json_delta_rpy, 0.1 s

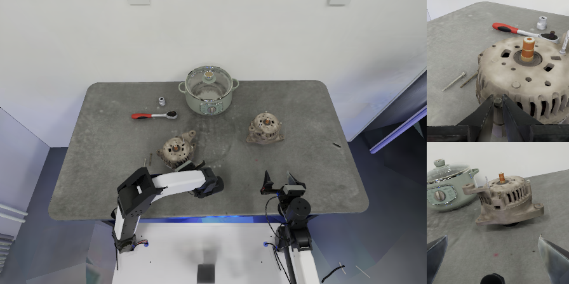R 233 -275 155, 98 13 -17, 8 -97 -25, 88. L 284 118 122, 72 59 -37, 63 -78 -3, 8. Camera -107 -16 979, 50 -1 -86, 0 -100 1

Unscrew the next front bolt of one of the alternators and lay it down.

{"left": {"position": {"x": 0.0, "y": -0.7, "z": 0.1}, "rotation": {"roll": 0.0, "pitch": -0.1, "yaw": 2.5}, "grip": 0.00}}
